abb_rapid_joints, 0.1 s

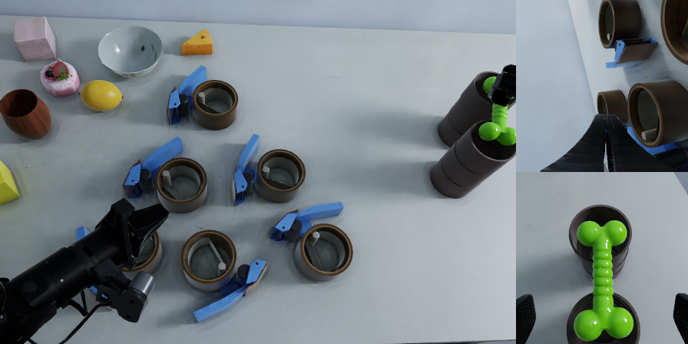R joints -23 90 -77 3 48 -4, 385 -454 234, 56 -19 -81, -34 -94 -1, 99. L joints -40 74 -9 5 -38 90, 231 97 135, 69 -64 -34, -22 26 -94, 1. Camera 8 5 704, 46 -8 -88, -2 -100 9
T_ROB_R: MoveAbsJ [-22.7,89.6,-77.4,3.2,47.6,-3.8], vmax, fine, tool0;
T_ROB_R: g_MoveTo 98.9;
T_ROB_L: MoveAbsJ [-39.9,74.3,-9.4,4.9,-38.1,89.9], vmax, fine, tool0;
T_ROB_L: g_MoveTo 1.3;

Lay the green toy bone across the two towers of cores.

T_ROB_R: MoveAbsJ [-22.7,88.8,-77.3,3.5,47.6,-4.1], vmax, fine, tool0;
T_ROB_R: g_MoveTo 99.3;
T_ROB_L: g_MoveTo 1.5;
